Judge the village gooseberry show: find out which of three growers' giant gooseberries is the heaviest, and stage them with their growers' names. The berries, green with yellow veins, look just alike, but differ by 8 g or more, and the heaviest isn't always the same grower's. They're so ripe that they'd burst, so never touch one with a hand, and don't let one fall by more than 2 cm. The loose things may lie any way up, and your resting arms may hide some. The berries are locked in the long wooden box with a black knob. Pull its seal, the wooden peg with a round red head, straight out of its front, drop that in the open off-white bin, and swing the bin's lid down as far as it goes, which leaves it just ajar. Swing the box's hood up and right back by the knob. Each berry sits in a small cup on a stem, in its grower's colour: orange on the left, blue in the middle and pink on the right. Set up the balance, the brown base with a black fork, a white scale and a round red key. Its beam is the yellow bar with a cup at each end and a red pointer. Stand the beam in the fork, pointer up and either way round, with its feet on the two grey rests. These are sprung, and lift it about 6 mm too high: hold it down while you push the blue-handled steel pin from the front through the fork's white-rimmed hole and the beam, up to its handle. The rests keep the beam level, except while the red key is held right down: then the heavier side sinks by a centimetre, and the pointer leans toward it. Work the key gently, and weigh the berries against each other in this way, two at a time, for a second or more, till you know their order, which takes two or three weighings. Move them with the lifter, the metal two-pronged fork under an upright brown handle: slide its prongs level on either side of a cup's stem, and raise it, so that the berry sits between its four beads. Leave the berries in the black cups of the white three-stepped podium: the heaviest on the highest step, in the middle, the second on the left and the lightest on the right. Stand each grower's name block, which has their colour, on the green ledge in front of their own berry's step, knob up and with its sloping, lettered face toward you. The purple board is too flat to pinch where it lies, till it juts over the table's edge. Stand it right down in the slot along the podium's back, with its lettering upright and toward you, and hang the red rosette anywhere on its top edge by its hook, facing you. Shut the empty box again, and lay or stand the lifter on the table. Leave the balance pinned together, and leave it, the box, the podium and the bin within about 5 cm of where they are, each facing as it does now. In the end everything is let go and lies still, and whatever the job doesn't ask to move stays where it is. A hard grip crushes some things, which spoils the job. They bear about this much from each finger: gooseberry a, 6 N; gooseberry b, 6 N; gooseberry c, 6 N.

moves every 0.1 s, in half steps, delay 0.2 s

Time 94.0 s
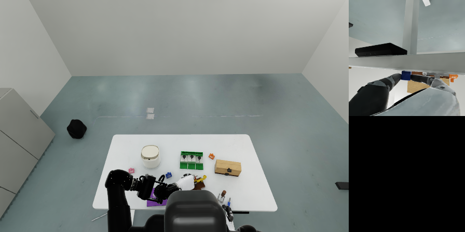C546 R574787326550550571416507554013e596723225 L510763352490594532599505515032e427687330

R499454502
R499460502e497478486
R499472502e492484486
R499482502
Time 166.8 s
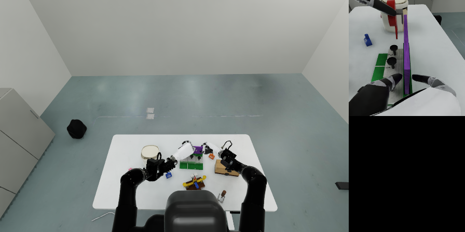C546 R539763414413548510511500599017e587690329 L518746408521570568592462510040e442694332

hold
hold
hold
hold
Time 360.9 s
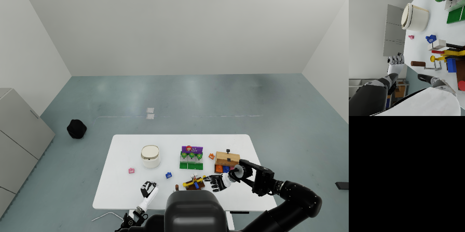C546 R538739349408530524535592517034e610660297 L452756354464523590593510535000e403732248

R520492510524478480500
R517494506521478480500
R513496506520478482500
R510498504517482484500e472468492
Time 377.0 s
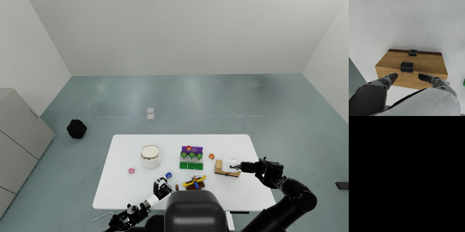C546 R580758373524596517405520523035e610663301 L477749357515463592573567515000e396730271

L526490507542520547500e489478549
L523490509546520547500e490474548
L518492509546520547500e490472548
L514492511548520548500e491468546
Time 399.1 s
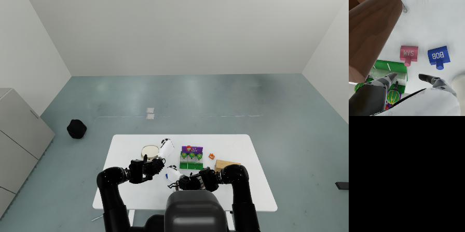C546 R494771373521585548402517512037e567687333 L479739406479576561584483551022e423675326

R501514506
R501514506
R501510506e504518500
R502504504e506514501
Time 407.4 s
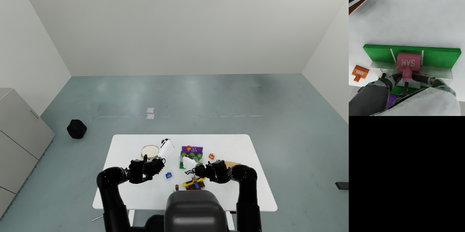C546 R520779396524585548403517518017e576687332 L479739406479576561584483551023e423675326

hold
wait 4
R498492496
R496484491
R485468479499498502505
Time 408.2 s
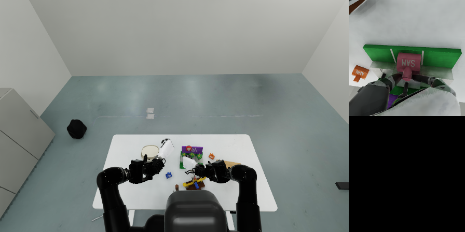C546 R520778396524584548403517518017e576686332 L479739406479576561584483551023e423675326

R475454475501496503505
R460454473501490506507
R451460470499486506507
R454468472499486506505
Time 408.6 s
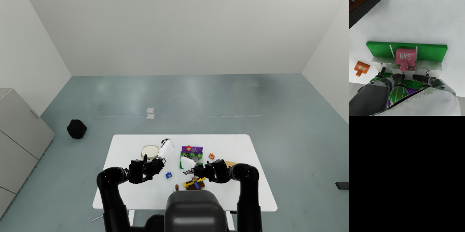C546 R515770392520585549402515514020e576681331 L479739406479576561584483551023e423675326

R450480471499486506508
R440492468499484506508
R431496463499482509505
R459498475500488504500
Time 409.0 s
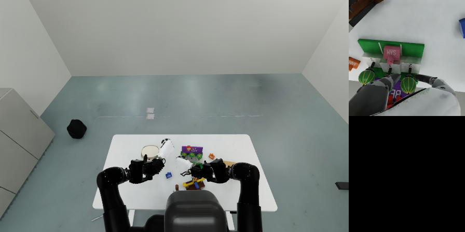C546 R506765387512586550401511506026e575678331 L479739406479576561584483551023e423675326

R461508476498488503506
R445516471499484506506
R441518471498484508500
R462512481500490504500
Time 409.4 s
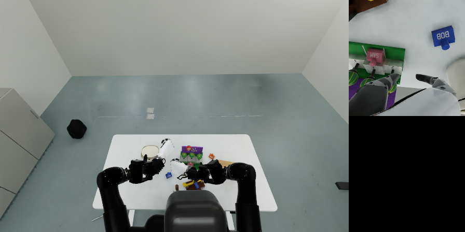C546 R493766381502586550400506494029e571680332 L479739406479576561584483551023e423675326

R471514487501492503500
R471520487500492504500
R473520486498494503500
R480518490499496502500
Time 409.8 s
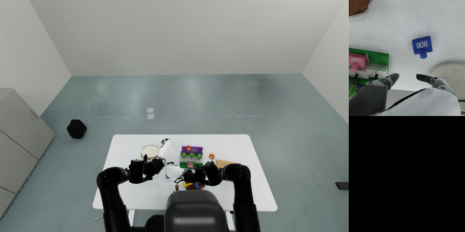C546 R486769377495586550401502487029e567684333 L479739406479576561584483551023e423675326

R482514491501496503500
R486510492499496502500
R491512495
R492512498500498500500
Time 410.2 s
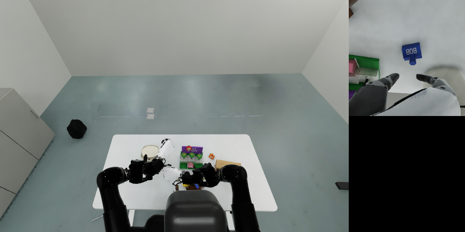C546 R482771375492587549401500484029e565687333 L479739406479576561584483551023e423675326

R491514495
R493514496502496501500
R497510498
R500506500
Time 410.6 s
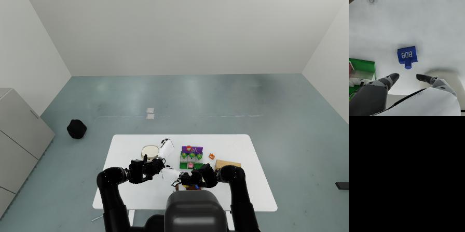C546 R480773374490586549402500481030e564689334 L479739406479576561584483551023e423675326

hold
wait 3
R501510506
R498518511500498500500
R497528512
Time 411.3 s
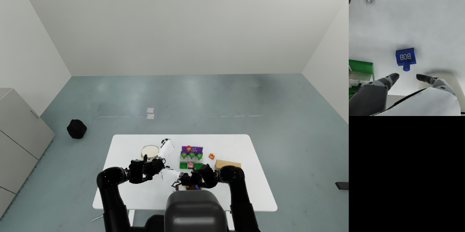C546 R480774375490586550402500481030e563691334 L479739406479576561584483551023e423675326

R498532515498496499500
R498526511
R500516507
R499508502500500500468
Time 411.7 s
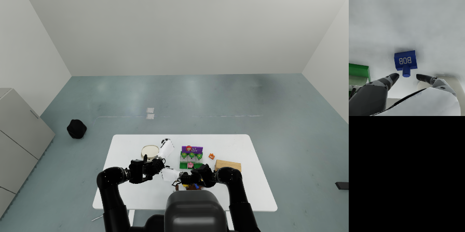C546 R479780378489586549402500479030e561695334 L479739406479576561584483551023e423675326

R500504500500500500468
R500502500500500500491
R500502500500500500491
R501502498500500500491
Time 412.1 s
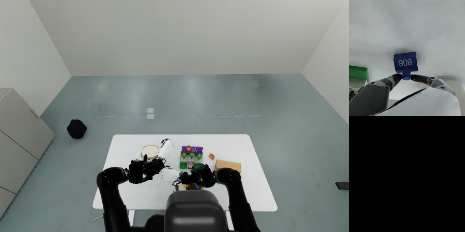C546 R479780378489586549402499479013e561695334 L479739406479576561584483551023e423675326

R501492498
R501484498e496478500
R501468498e500466500
R499458497
R500464500
R500472500
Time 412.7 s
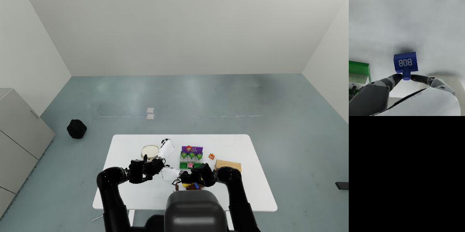C546 R479775378489586549402500479013e561692334 L479739406479576561584483551023e423675326

R499486497
R498494499
hold
hold
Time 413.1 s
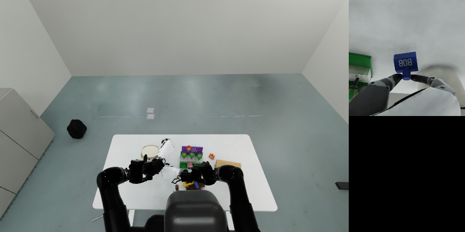C546 R479772378489586549402500479013e562688333 L479739406479576561584483551023e423675326

hold
R507490500500502500491
R517482499500504500491
R536460503499510502491
R549446504499514502491
R566432508499516502491
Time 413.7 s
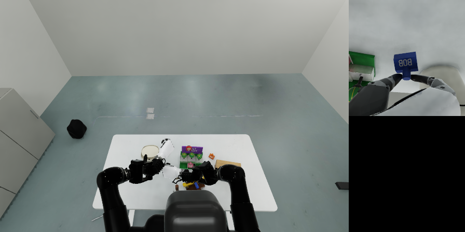C546 R481770378490587549402500481013e564686333 L479739406479576561584483551023e423675326

R576428507499518502491
R574440513500520500491
R565454512502518501491
R559464508502516501491
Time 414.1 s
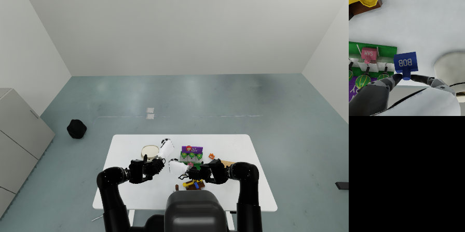C546 R497756380497587549400499495013e576674329 L479739406479576561584483551023e423675326

R565480512500518500491
R569492517499518502491
R563498515497518501491
R560512518498518499491
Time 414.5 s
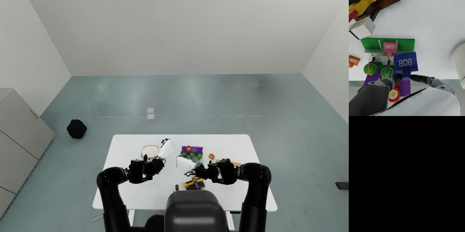C546 R509751382502587549400498507013e584670326 L479739406479576561584483551023e423675326

R559526522500516500491
R557532518500516500491
R553538525500516500491
R550546526500516500491
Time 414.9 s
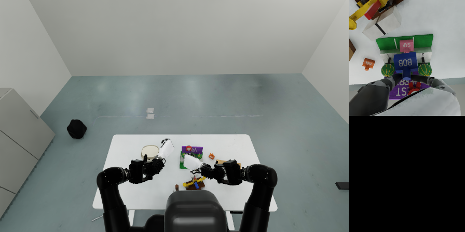C546 R521755386508587548402498519013e589672324 L479739406479576561584483551023e423675326

R545548523498514499491
R527530514498508499491
R519524512501506498491
R519526512501506498491
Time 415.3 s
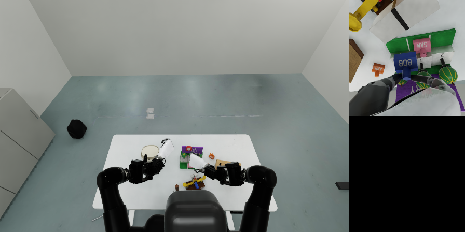C546 R529763390513588546404499528013e590677326 L479739406479576561584483551023e423675326

R520528510500506500491
R517520510
R514518508500504500491
R510514506
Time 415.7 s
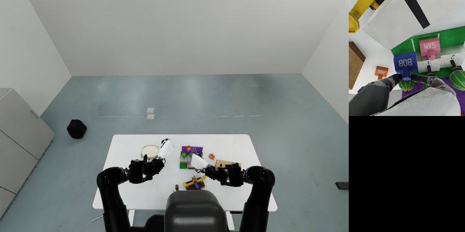C546 R532768392514588546405499531013e590680326 L479739406479576561584483551023e423675326

R509512505
R509512508501504498491
R509512508
R509512505
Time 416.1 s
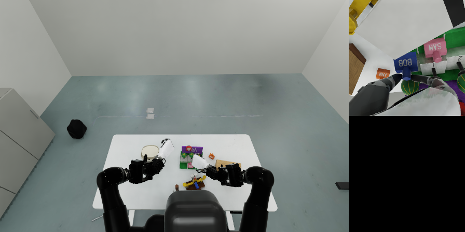C546 R534770393515588546406499533013e590682327 L479739406479576561584483551023e423675326

R507508504
R503504502
hold
hold
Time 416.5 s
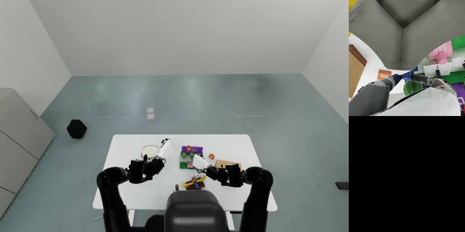C546 R536772394516587546406500534013e590683327 L479739406479576561584483551023e423675326

hold
R499508502
R499516502
R500514500
R500512500
R500512500
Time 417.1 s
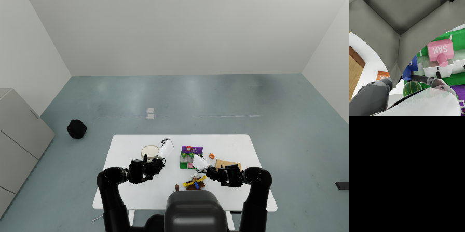C546 R536774394516587546406500534013e589684328 L479739406479576561584483551023e423675326

R500514500
R500516500
R500510500
R501508498
